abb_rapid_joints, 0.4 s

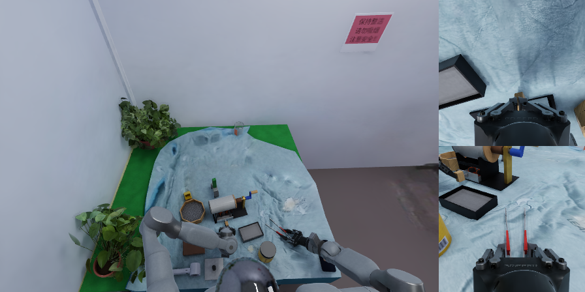R joints -38 12 -51 89 56 17 -18, 413 -322 12, 58 58 -58, 71 -71 0, 38. L joints -11 -69 93 -107 55 18 65, 455 2 37, 57 -8 -82, 14 99 0, 4. Camera -54 47 1345, 67 -1 -75, -5 -100 -2
T_ROB_R: MoveAbsJ [-37.6,12.4,-50.6,89.5,56.0,16.8,-18.3], vmax, fine, tool0;
T_ROB_R: g_MoveTo 37.9;
T_ROB_L: MoveAbsJ [-10.8,-69.0,93.5,-106.8,55.1,17.7,64.8], vmax, fine, tool0;
T_ROB_L: g_MoveTo 4.2;

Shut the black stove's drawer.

T_ROB_R: MoveAbsJ [-37.8,12.4,-50.6,89.0,56.1,17.6,-18.7], vmax, fine, tool0;
T_ROB_R: g_MoveTo 66.3;
T_ROB_L: MoveAbsJ [-11.2,-68.5,93.2,-105.4,54.6,16.6,63.6], vmax, fine, tool0;
T_ROB_L: g_MoveTo 3.2;
